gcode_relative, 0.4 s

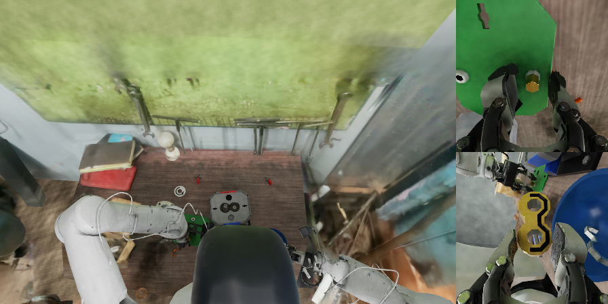R 257 -189 114, 33 92 -19, 31 -30 -90, 42. L 306 165 24, -4 -15 -99, -99 11 3, 34. Camera 78 20 1211, 49 -1 -87, 1 -100 2

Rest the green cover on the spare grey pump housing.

T1 G91 G1 X0.1 Y-0.6 Z0.0 A-20.8 B-37.7 C15.0 S0.0
T2 G91 G1 X1.2 Y-1.3 Z-0.1 A-0.4 B-0.3 C0.0 S0.0
